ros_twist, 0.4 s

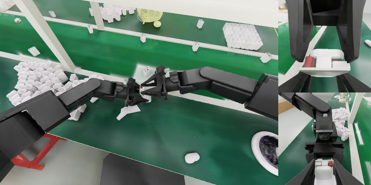R 481 9 165, 1 94 -34, 100 0 1, 34. L 482 -4 99, 0 -96 -26, -100 0 0, 42. Base. Camera 218 24 593, 50 1 -87, 1 -100 0

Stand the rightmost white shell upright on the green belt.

right_twist: {linear: {x: 0.000, y: -0.004, z: -0.009}, angular: {x: -0.01, y: 0.01, z: -0.01}}
right_gripper: {position: 0.023}
left_twist: {linear: {x: 0.000, y: 0.000, z: 0.000}, angular: {x: 0.00, y: 0.00, z: 0.00}}
left_gripper: {position: 0.030}
cmd_vel: {linear: {x: 0.000, y: 0.000}, angular: {z: 0.000}}
